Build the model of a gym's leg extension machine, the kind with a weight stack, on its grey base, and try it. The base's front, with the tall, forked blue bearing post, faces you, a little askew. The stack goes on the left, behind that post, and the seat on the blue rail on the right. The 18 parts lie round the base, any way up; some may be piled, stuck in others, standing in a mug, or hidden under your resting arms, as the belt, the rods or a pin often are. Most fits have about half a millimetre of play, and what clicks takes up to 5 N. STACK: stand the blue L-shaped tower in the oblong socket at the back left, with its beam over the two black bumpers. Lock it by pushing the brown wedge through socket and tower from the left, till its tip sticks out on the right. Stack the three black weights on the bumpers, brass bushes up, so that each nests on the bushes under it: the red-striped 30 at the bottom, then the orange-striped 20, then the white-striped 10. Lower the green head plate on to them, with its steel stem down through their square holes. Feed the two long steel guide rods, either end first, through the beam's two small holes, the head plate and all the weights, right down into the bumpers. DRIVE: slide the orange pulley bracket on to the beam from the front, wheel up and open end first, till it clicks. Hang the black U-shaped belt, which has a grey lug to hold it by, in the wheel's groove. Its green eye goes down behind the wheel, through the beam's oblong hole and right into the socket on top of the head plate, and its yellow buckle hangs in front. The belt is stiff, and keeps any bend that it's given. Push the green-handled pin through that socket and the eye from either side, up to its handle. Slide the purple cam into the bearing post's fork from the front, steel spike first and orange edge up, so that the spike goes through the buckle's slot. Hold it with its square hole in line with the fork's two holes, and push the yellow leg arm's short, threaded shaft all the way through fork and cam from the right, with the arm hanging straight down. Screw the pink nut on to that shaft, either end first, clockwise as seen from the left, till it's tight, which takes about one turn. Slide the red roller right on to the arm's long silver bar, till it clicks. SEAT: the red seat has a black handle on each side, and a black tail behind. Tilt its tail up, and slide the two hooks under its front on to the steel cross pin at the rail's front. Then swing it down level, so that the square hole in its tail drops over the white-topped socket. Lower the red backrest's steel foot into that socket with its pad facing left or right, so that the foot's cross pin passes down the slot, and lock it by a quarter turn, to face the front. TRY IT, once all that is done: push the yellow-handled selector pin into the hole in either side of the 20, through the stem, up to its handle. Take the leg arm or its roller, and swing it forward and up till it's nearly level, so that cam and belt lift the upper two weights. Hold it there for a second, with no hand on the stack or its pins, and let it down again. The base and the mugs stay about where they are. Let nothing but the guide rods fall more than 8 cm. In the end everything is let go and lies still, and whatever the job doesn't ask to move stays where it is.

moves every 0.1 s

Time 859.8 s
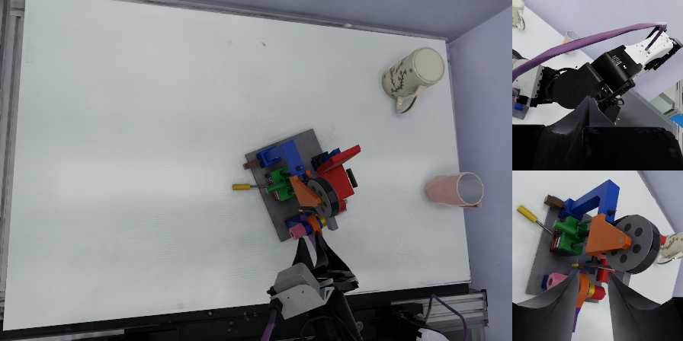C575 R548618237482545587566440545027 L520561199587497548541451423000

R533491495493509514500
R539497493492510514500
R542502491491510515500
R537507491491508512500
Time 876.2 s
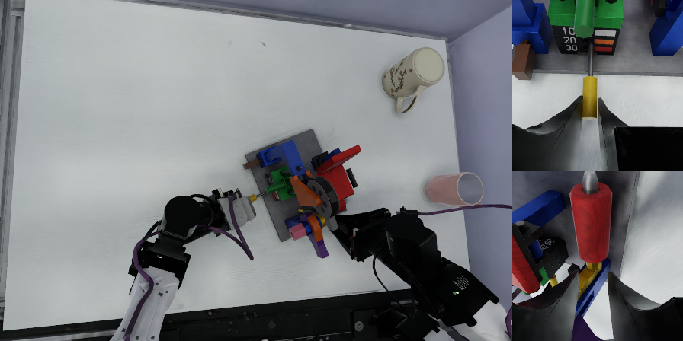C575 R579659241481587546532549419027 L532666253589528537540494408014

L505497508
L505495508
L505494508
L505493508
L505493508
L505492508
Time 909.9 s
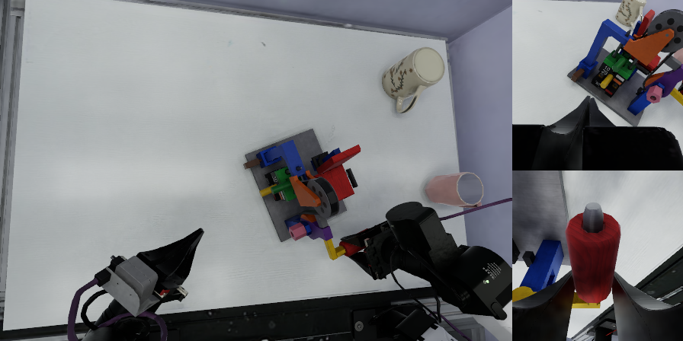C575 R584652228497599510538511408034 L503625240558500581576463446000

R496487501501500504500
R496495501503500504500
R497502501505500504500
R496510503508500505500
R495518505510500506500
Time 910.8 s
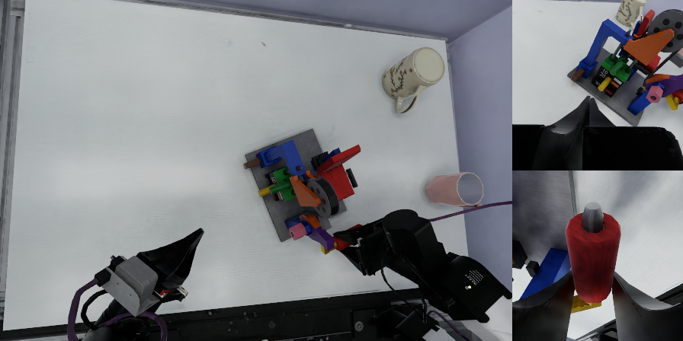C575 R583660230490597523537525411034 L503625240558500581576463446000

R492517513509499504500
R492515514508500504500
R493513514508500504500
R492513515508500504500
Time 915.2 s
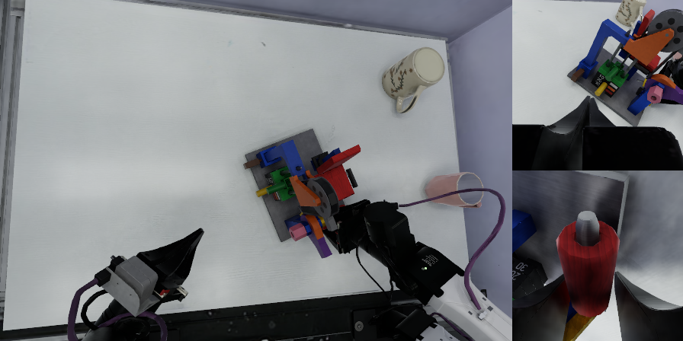C575 R577671242482590539536543417039 L503625240558500581576463446000

R495485517508502503500
R496487514507502502500
R496488510505501502500
R497491508503501502500
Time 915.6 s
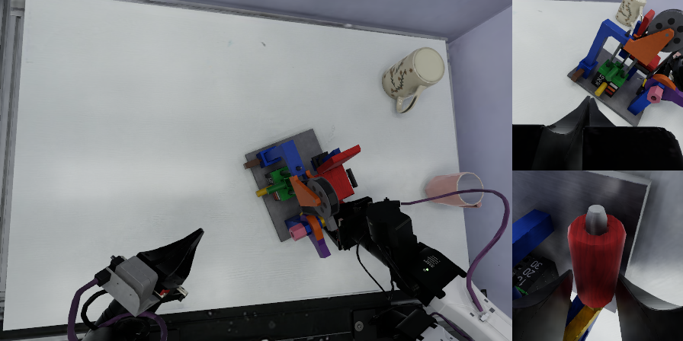C575 R577669245482588544534548419039 L503625240558500581576463446000

R497493505
R497495504
R498498502
hold
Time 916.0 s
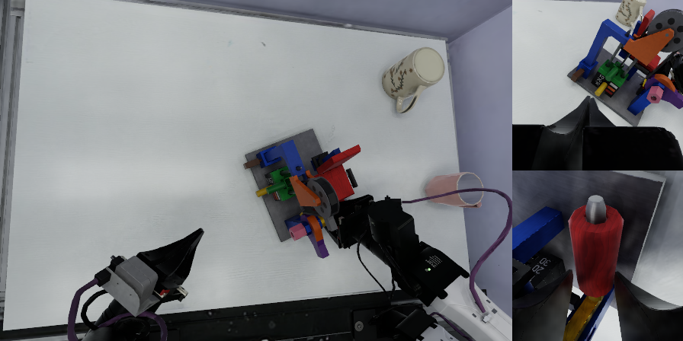C575 R576668246481587545534549420039 L503625240558500581576463446000

hold
hold
hold
R500501499500500500510
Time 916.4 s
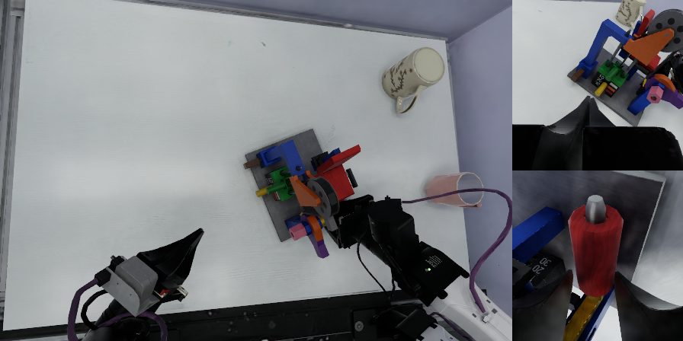C575 R576668246481587546534549420040 L503625240558500581576463446000

R500501499500500500510
R500501499500500500508
R501502498
R501502498
R501502498
R502497494
R503493490498499499500
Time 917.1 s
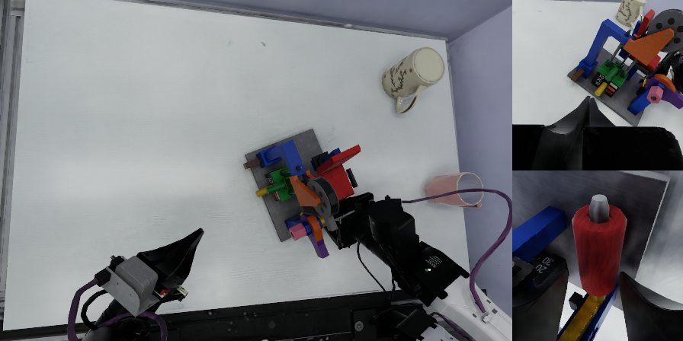C575 R576667247480586546533550420049 L503625240558500581576463446000

R504484485
R507479481
R507478480497499498500
R506480481497499498500
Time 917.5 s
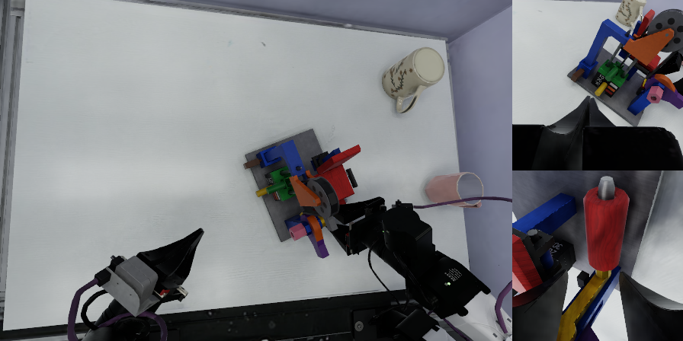C575 R577659244479585548532553421049 L503625240558500581576463446000

R505491484496499497500
R504500487495499497500
R503504490495500497500
R502504492496500497500
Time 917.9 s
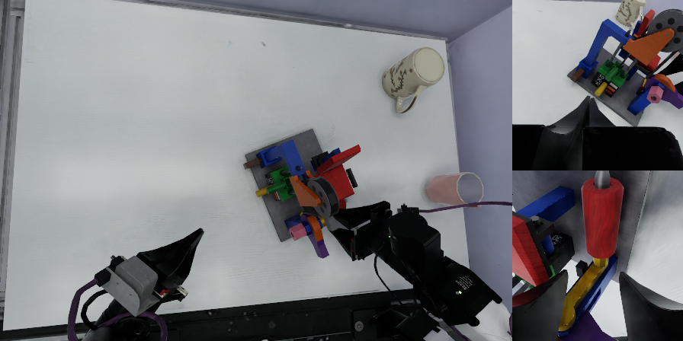C575 R578657242480586547532551420049 L503625240558500581576463446000

R501503494497499498500
R501502495498499498500
R501502496
R501502497
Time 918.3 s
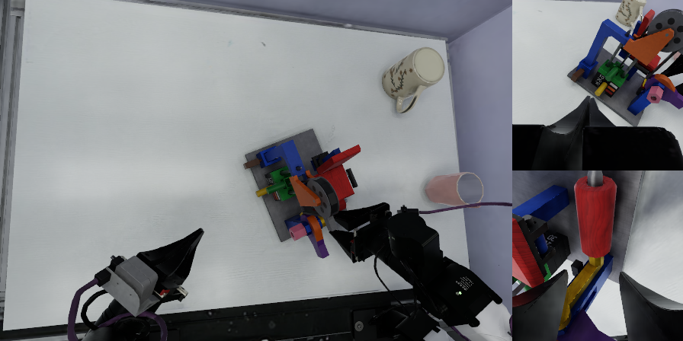C575 R578658241480587545533549420049 L503625240558500581576463446000

hold
hold
hold
hold
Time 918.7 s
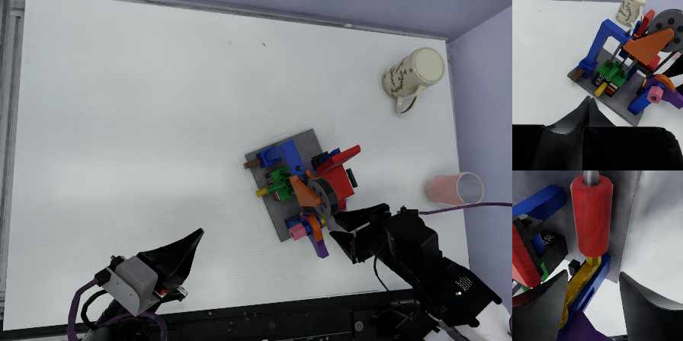C575 R578658240481587545533549419049 L503625240558500581576463446000

R507492500500501500520 L500500500500500500540
R514485498500501500520 L500500500500500500540
R522475497500501500515 L500500500500500500540
R528470496 L500500500500500500522
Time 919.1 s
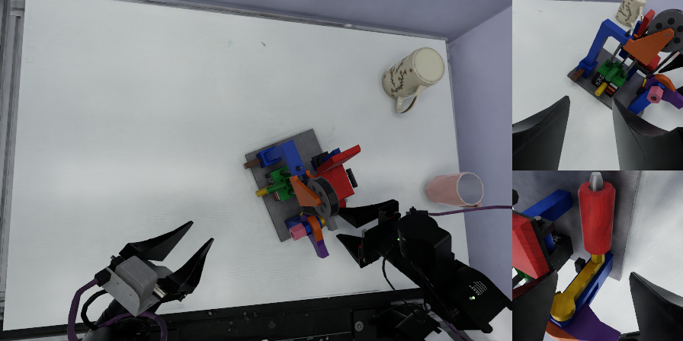C575 R582653241482587547531550419069 L503625240558500581576463446046

R530470495 L500500500500500500518
R528475492497496500500 L500500500500500500509
R521485490496495499500
R516489489496495499500
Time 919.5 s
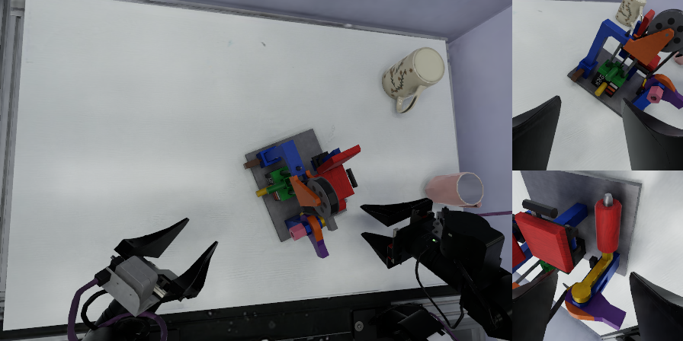C575 R591644242483586548530551419069 L503625240558500581576463446059

R512491490496495500500
R511490492497495501500
R510489495498496501500
R507491494499496501500
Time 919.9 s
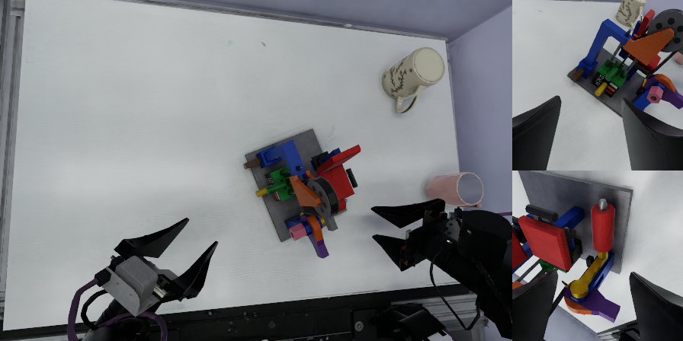C575 R595641241484587546531549419069 L503625240558500581576463446059

R503494494499496501500
R503495495499497501500
R504494497499497502500
R505493498
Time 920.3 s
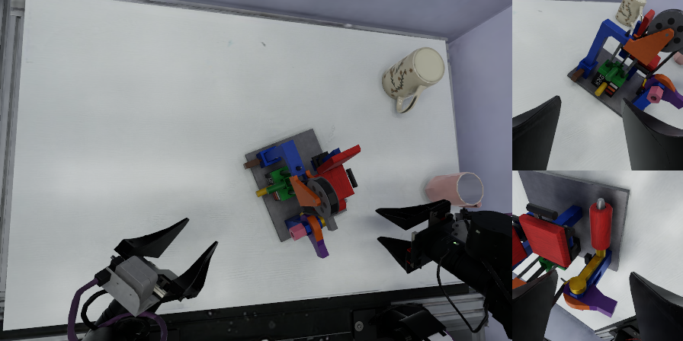C575 R597639240484588545532548418069 L503625240558500581576463446059

R505492498
R502495497500497501500
R500497497500497501500
R499498497
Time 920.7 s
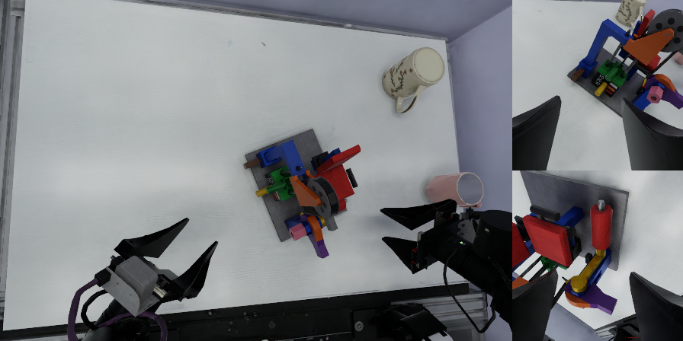C575 R598638240484588545533548419069 L503625240558500581576463446059

R499498498
R499498499
R499498499
R499498499
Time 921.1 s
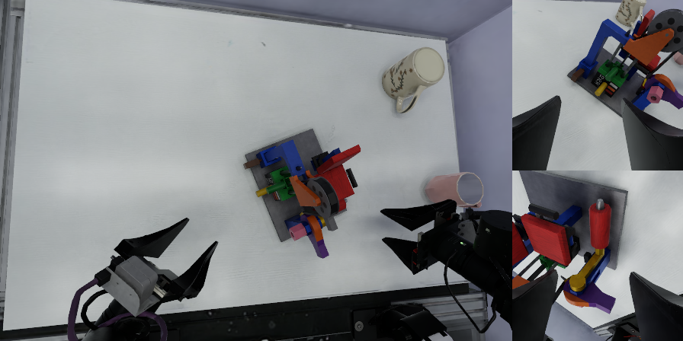C575 R598638240483588545533548419069 L503625240558500581576463446059

R499498500
R499499500
hold
hold
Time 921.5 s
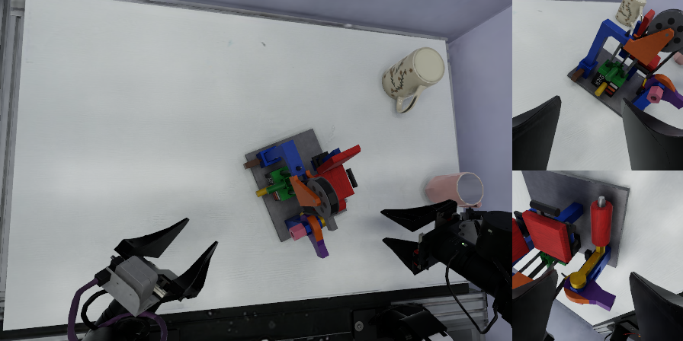C575 R598638240481587545534549419069 L503625240558500581576463446059

hold
hold
hold
hold
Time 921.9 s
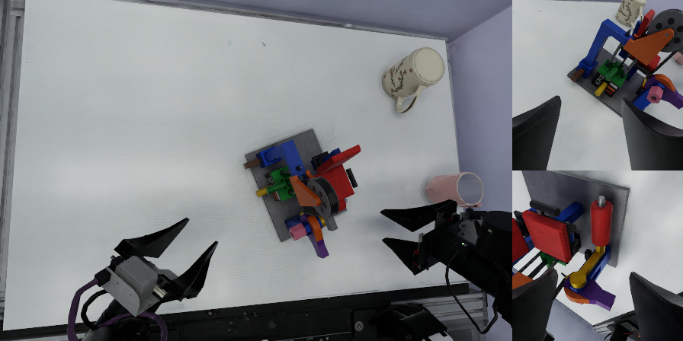C575 R598638240481587545534549419069 L503625240558500581576463446059

hold
hold
hold
hold
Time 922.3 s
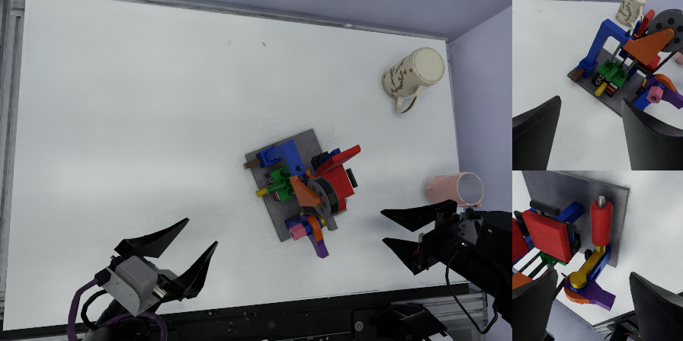C575 R598638240481587545534549419069 L503625240558500581576463446059

hold
hold
hold
hold
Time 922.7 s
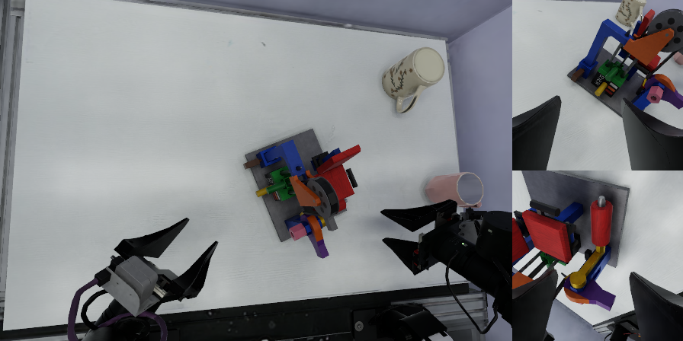C575 R598638240481587545534549419069 L503625240558500581576463446059

done
